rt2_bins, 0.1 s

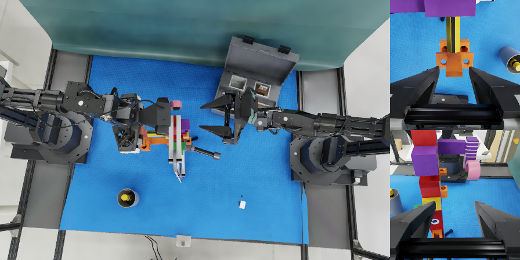R 41 -36 291, -1 98 -19, 100 1 3, 50. L -14 142 287, 1 -14 -99, -99 -10 0, 37. Camera -195 -21 1047, 25 1 -97, 8 -100 1

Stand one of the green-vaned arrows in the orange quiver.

0 138 126 122 122 125 120 64 128 128 129 128 128 128 109
